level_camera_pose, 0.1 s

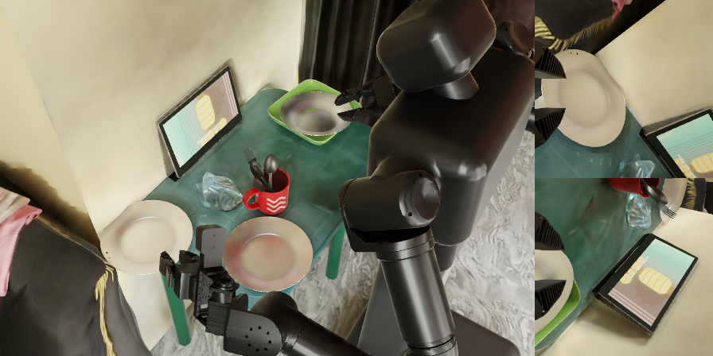R 190 999 1127, -92 40 1, -16 -38 91, 30. L -196 1011 673, -49 47 73, 86 37 35, 30. Camera 1138, 0 75 66, 100 0 0
R547750532408540501484462591030 L451753418451547573586537535030

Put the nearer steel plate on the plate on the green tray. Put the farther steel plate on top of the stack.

R548752520408536487469447579028 L449756415454545577583552519028
